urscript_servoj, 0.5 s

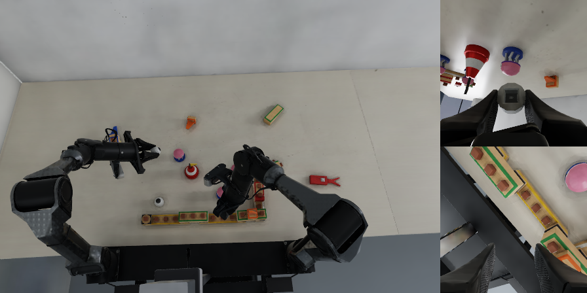R joints 38 88 -54 26 71 -18, 126 -87 147, -38 22 -90, 62 -66 -42, 45. L joints 3 107 -51 -71 54 -60, 343 157 107, 22 -74 -63, 91 39 -14, 30. Camera -40 -48 1013, 40 -3 -92, -5 -100 1
servoj([0.6650, 1.5406, -0.9415, 0.4554, 1.2467, -0.3215]) # right
rq_move(139) # right
servoj([0.0601, 1.8707, -0.8952, -1.2317, 0.9481, -1.0407]) # left
rq_move(178) # left

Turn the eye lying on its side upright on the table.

servoj([0.4237, 1.6695, -1.0015, 0.8626, 1.1939, -0.2452]) # right
rq_move(137) # right
servoj([-0.2355, 1.7929, -0.8893, -1.4404, 0.9296, -1.2299]) # left
rq_move(255) # left
